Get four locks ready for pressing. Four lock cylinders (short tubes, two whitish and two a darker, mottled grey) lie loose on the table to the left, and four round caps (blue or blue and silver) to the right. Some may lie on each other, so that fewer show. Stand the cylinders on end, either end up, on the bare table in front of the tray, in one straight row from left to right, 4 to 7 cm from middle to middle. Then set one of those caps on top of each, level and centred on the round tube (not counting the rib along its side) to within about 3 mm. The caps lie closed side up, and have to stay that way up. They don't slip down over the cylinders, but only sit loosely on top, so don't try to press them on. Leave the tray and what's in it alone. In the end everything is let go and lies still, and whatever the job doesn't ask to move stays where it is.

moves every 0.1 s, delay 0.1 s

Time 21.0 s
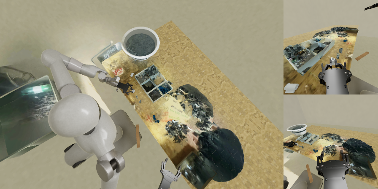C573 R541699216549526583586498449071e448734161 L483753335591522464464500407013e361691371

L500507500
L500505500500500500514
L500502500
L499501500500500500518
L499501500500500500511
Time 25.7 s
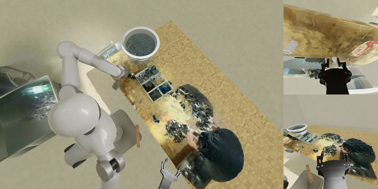C573 R541699216549526583586498449071e448734161 L479757371529590533425500566034e388681378

L499504499
hold
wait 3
L499500501501499499495
L498500501502499498495
L496500500503499497500
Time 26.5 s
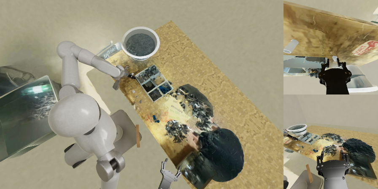C573 R541699216549526583586498449071e448734161 L479757371531589534425501566032e388681378

L496499500504499497500
L497501501507498495494e499494499
L499502503511497491494e502495500
L499501500508498494500
L498503498503499498500
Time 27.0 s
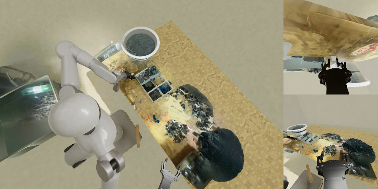C573 R541699216549526583586498449071e448734161 L478757373538580546422501563025e387680378

L501502500503499498500
L500503500503499498500
L500503500503500498500e506493500
L499503500502499498500e507490499
L501501501
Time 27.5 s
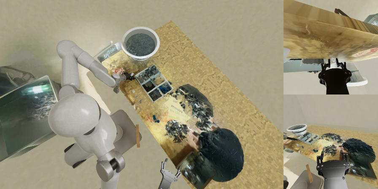C573 R541699216549526583586498449071e448734161 L478758373540577551421500561025e389680378

L501501500
L501502501
L501502501
Le505493499
Le504493499
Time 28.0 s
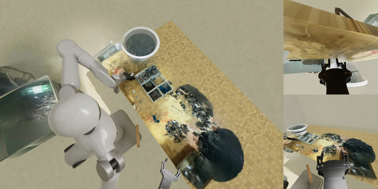C573 R541699216549526583586498449071e448734161 L478760372540576551421501561025e390678378

L501499502
hold
hold
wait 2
L500499500501500500475
L500499500501500500475
